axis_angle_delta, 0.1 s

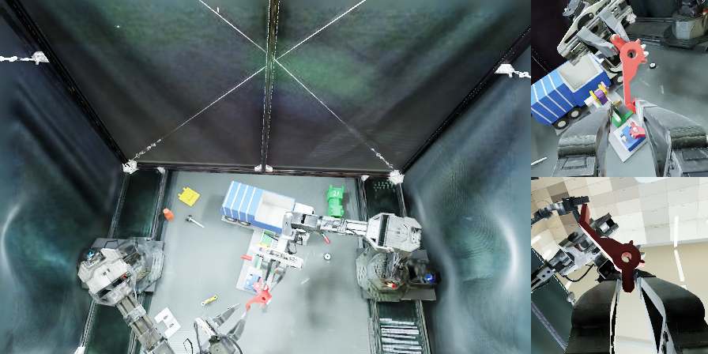R -101 -20 306, -95 32 -2, -31 -93 21, 11. L -162 51 288, 72 -64 -25, -69 -66 -31, 23. Camera -218 11 1257, 44 -2 -90, 3 -100 3

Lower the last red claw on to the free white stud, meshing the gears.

right position: 0.3 0.0 0.4; rotation: 0.76 0.59 -0.27 0.5; gripper: 0.0
left position: 0.0 0.0 0.0; gripper: 2.2
